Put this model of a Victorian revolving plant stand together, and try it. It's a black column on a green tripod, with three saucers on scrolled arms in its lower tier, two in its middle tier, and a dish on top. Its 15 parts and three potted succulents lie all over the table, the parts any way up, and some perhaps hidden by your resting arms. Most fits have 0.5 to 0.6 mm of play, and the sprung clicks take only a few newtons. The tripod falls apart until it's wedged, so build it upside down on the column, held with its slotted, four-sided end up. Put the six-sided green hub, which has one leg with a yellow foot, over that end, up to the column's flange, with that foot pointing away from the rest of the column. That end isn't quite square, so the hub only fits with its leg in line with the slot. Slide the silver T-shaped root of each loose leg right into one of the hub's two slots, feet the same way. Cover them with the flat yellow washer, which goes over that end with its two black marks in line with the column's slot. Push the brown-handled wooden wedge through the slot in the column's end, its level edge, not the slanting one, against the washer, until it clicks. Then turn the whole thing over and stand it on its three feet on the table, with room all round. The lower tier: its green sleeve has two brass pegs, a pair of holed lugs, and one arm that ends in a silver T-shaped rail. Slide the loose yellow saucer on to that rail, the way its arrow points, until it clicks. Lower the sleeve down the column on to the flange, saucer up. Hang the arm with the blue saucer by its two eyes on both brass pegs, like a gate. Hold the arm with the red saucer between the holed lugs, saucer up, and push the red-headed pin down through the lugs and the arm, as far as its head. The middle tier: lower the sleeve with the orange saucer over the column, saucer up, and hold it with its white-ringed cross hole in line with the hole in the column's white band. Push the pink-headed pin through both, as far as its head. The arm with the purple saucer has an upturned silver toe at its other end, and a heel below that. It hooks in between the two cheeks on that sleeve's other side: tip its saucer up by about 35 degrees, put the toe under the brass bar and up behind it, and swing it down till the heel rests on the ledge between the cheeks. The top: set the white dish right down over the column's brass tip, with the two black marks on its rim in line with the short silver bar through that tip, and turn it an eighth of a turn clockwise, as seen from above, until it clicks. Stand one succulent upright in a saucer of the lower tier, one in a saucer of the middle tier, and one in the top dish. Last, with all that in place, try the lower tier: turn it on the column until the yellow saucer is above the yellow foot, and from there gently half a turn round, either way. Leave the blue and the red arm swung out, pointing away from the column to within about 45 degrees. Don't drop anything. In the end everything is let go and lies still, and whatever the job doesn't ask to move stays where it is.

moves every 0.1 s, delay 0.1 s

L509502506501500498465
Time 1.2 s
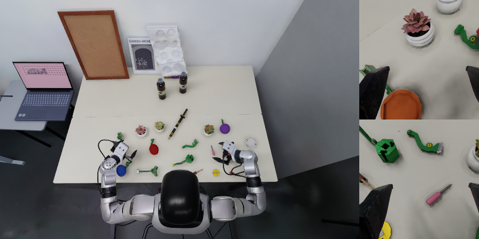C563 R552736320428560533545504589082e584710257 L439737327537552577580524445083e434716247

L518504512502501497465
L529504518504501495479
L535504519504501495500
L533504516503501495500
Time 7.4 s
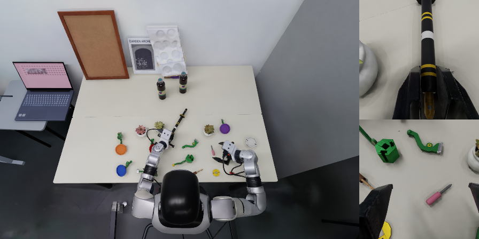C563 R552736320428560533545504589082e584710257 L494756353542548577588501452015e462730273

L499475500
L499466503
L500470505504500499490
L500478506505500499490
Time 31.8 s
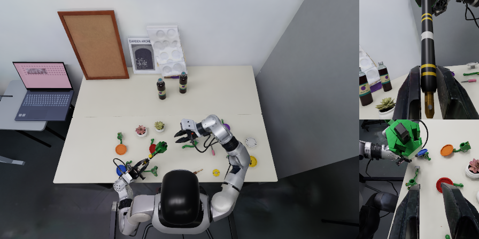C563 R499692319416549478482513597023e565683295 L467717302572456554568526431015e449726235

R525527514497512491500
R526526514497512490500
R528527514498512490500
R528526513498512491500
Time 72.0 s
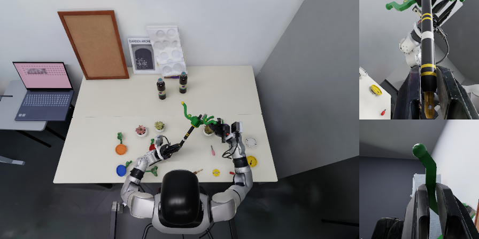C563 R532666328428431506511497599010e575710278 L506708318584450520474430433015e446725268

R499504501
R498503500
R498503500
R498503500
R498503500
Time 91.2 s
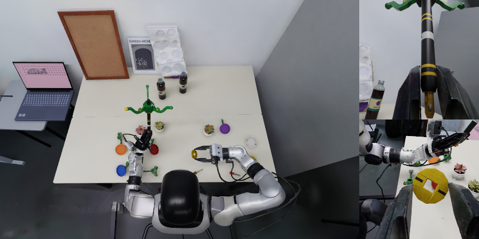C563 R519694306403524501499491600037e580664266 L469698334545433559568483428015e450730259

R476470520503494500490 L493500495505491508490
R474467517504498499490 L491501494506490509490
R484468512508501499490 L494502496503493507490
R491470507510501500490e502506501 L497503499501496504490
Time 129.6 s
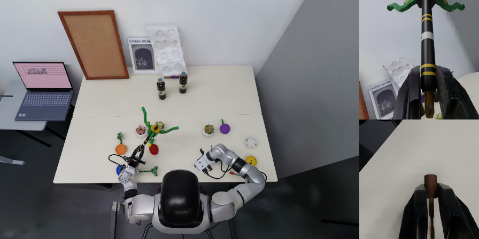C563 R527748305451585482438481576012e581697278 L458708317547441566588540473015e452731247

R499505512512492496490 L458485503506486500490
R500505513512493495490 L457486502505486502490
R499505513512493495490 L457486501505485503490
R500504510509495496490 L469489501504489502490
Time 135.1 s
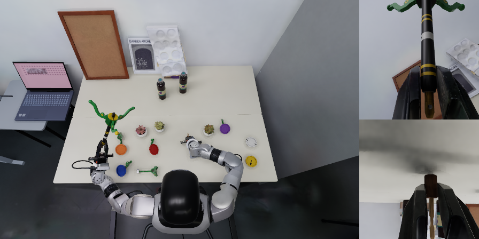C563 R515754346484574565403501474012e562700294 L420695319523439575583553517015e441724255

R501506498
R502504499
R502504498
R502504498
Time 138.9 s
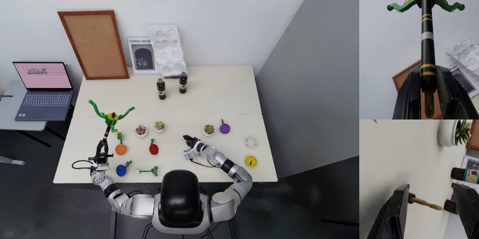C563 R512745340436552556466415539046e574710280 L420695319523439575583553517015e441724255

R499496501
R499496501
R499496500
R499497500
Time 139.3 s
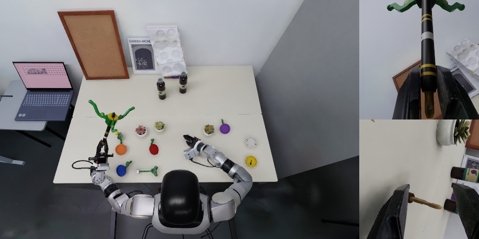C563 R512745341435551556466414539046e574710280 L420695319523439575583553517015e441724255

R499498500
hold
hold
R498497501497504507500
R498496502495509513500
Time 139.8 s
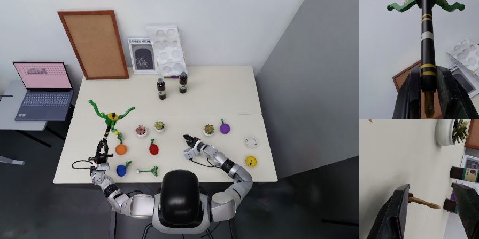C563 R511744341435550557469414540046e573711279 L420695319523439575583553517015e441724255

R498495504493513517500
R499494504492513518500
R500494505492514518500
R501496504492514518500
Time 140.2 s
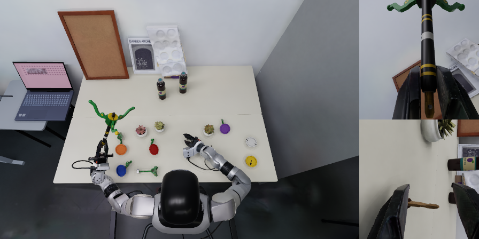C563 R511743342434541563494414550046e572714277 L420695319523439575583553517015e441724255

R500496503492514518500
R501496503492514517500
R502496503492514517500
R503497502491514516500
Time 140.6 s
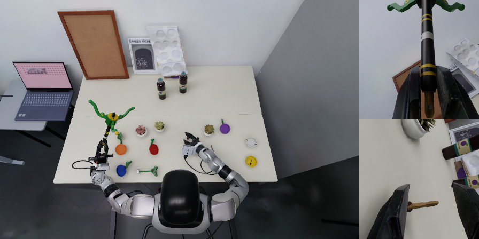C563 R511742343437534570518419556046e571718274 L420695319523439575583553517015e441724255

R503497501491515516500
R503498500491515516500
R504498500491515516500
R505498500491515515500
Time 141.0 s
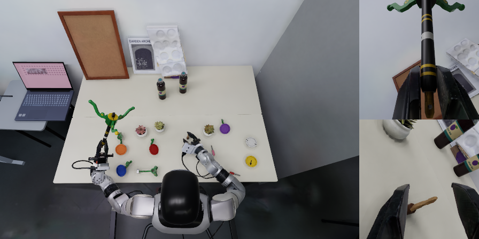C563 R513741343446529579547433557046e568723270 L420695319523439575583553517015e441724255

R504498499490514515500
R504499499490514515500
R505500498489514515500
R505501496488514514500
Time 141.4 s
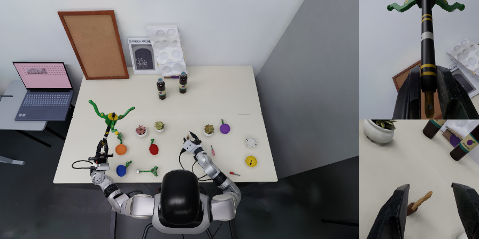C563 R515740344455529585569450553046e564727267 L420695319523439575583553517015e441724255

R506505494487513513500
R505509492486513513500
R505515492486513512500
R503518491485513512500
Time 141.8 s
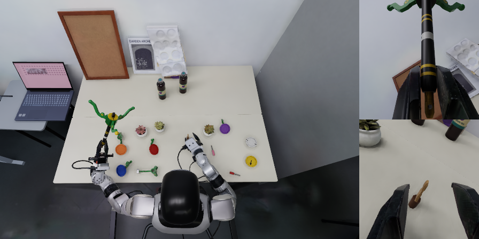C563 R517742342466535587585471545046e558730264 L420695319523439575583553517015e441724255

R500519492486511511500
R499518492487509509500
R496516492490507507500
R496513493493504504500e487504494
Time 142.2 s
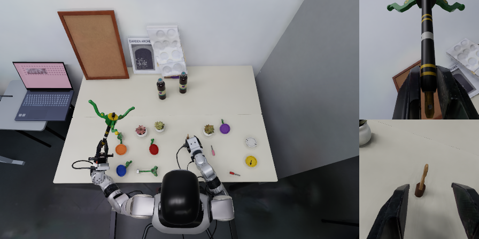C563 R519746341473542586592486536046e553732262 L420695319523439575583553517015e441724255

R495511493494503503500
R494510493494502503500
R495511492493503503500
R495512492493504504500
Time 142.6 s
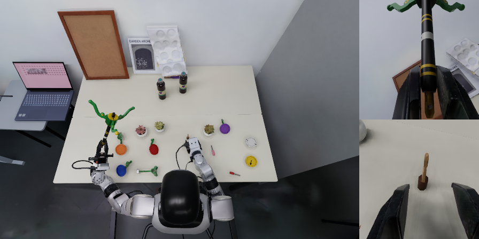C563 R519749340476546585595494530046e549733261 L420695319523439575583553517015e441724255

R494512491493503504500
R492508492495501503500
R492505494497499501500
R491504494
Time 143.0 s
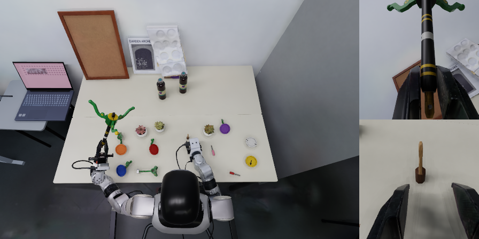C563 R520752339479550584597499525046e547733260 L420695319523439575583553517015e441724255

R491503494499497501500
R490502495500497501500
R490502495500497501500
R491501496
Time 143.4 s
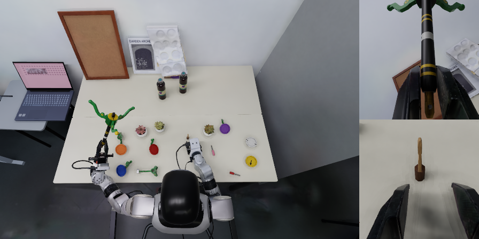C563 R519752338479551584597500525046e547733259 L420695319523439575583553517015e441724255

R495501497
R497500499
hold
hold
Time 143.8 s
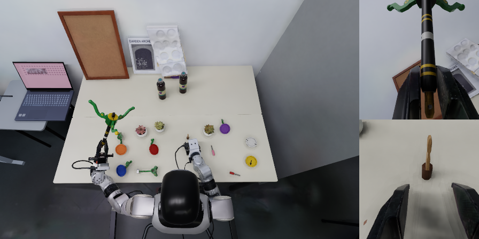C563 R518752338477551583597500526046e546733259 L420695319523439575583553517015e441724255

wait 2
R498503505
R497505510499500499500
R496507513
R496508514
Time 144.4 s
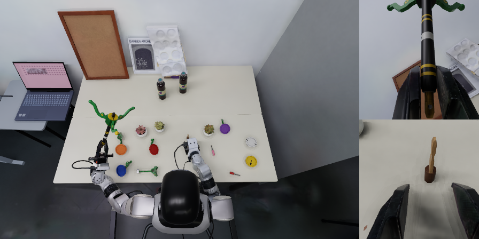C563 R516754340476551582596500527046e546733261 L420695319523439575583553517015e441724255

R498508512
R500506511
R500505509
R500504509
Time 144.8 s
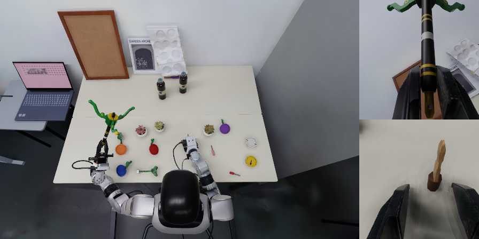C563 R515756344477552582596500527046e544732264 L420695319523439575583553517015e441724255

R499503509
R500503510
R500501507
R501500504
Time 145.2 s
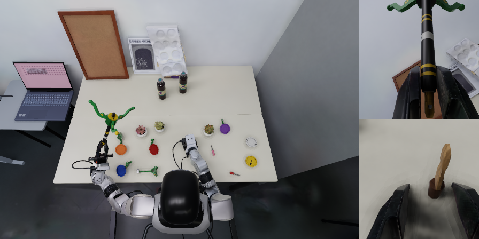C563 R514758346477552582596500527046e544732266 L420695319523439575583553517015e441724255

R502500502500501499460
R502500502500501499460
R502500502500501499468
R502500501500501499487
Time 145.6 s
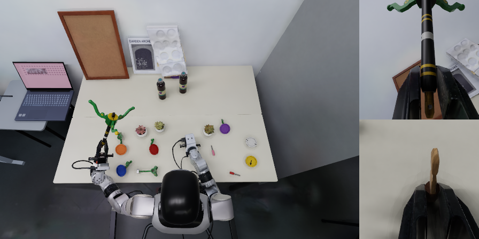C563 R514758346477552582596500527012e543732267 L420695319523439575583553517015e441724255

R501500500500501500488
R501500500500500500488
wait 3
R501497500
R500494500
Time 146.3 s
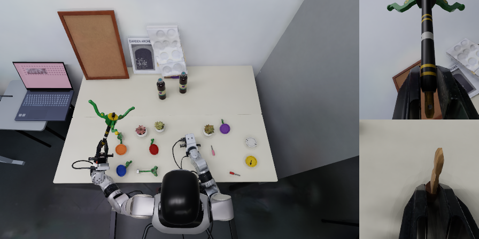C563 R514758347477552582596500526012e543732267 L420695319523439575583553517015e441724255

R500487500
R499480501
R498473501
R497470500
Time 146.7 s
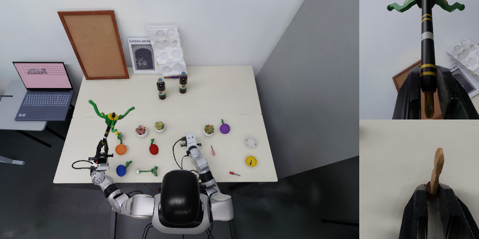C563 R515753347478552582597498526012e543731268 L420695319523439575583553517015e441724255

R497479499
R497489499
R498496500
R497497500
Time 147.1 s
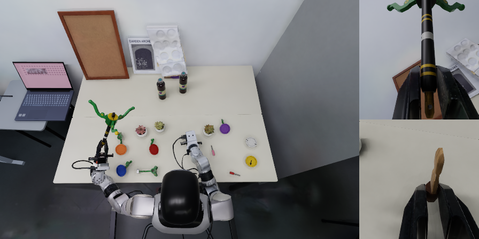C563 R515748347479552582597499526012e543731269 L420695319523439575583553517015e441724255

R497497500
R496497501
R497497501
R498498500
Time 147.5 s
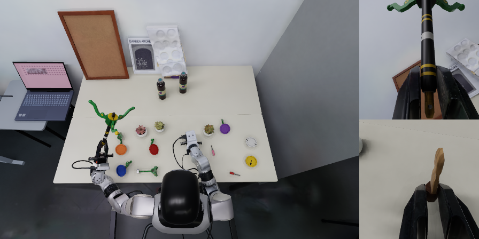C563 R515748347478552582596499526012e543731269 L420695319523439575583553517015e441724255

hold
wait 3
R504497503503498497490 L512500503503499498490
R507494507505496495490 L524500505506499495490
R505490510508494492490 L537502505505499496490
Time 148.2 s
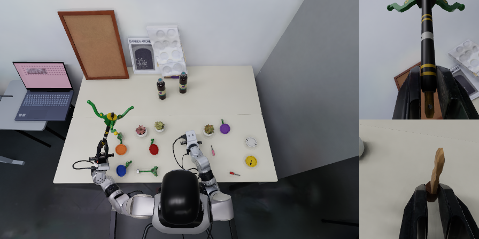C563 R515747347478551583596498527012e543730270 L421694319520436574584550520015e442725254

R501486513509495491490 L544505505503500499490
R500487513510495490490 L544503504503500501490
R498487513510497489490 L545504502502501503490
R496486514510497489490 L545508500501502505490
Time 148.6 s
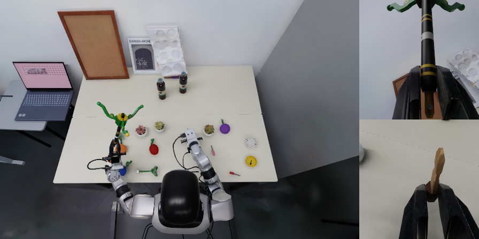C563 R515742351476544586593486534012e547729273 L435696320517431571586545524015e451731252

R494485515510498489490 L547511499500503506490
R497490511507499492490 L533506499500502505490
R499490512508499491490 L533510497498503508490
R499486514510499489490 L536514495497504512490
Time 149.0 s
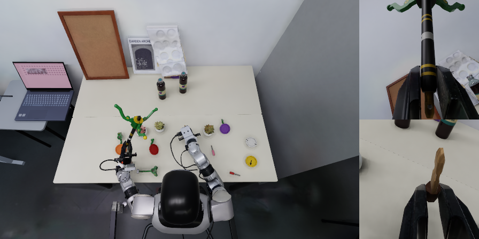C563 R512738355476538589590473535012e547727277 L447698319521432570583550523015e459734249

R498484516511498488490 L540518494496505514490
R499482517511498487490 L543516494498507516490
R501481520512497486490 L546514494500508517490
R502484517510497488490 L538511495500508513490
